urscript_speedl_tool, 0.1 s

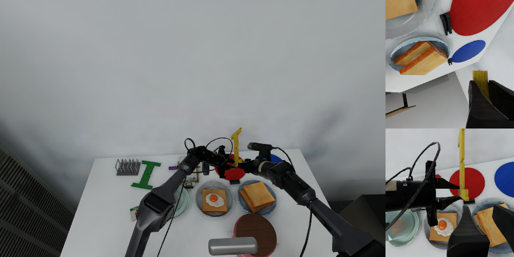R 212 700 481, -19 74 64, 97 22 2, 37. L 162 792 546, 72 66 21, 6 -36 93, 19. Camera 959, -2 71 70, 100 2 0

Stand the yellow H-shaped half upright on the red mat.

speedl(in_tool([0.010, -0.015, 0.021, 0.03, -0.01, 0.04]), a=5) # right
rq_move(177) # right
speedl(in_tool([0.000, 0.000, 0.000, 0.00, 0.00, 0.00]), a=5) # left
rq_move(255) # left
